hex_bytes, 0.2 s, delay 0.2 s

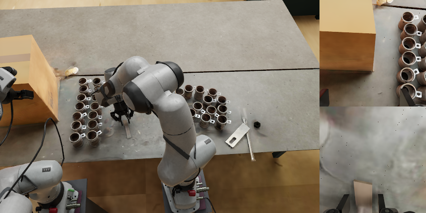R -207 1174 635, 11 94 -34, 95 0 32, 39. L -606 810 557, -6 89 46, 99 -1 15, 88. Camera 1193, 0 84 54, 100 0 0

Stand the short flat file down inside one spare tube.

7F88008048008008008E3800800800800800800000
